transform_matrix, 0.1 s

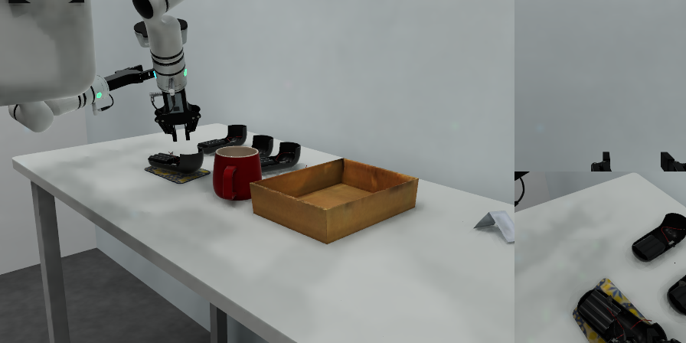R 366 148 90, 38 40 -83, 80 -60 8, 19. L 466 426 187, 97 15 17, 15 -99 3, 62. Camera -302 -812 362, 65 71 -29, 74 -68 0
right matrix: 0.467 0.799 0.380 0.366 0.696 -0.597 0.399 0.148 0.545 0.078 -0.835 0.090; gripper: 0.019
left matrix: -0.168 0.147 0.975 0.466 0.004 -0.989 0.149 0.426 0.986 0.029 0.165 0.187; gripper: 0.062

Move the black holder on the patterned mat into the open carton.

right matrix: 0.586 0.712 0.386 0.367 0.630 -0.701 0.336 0.130 0.510 0.046 -0.859 0.091
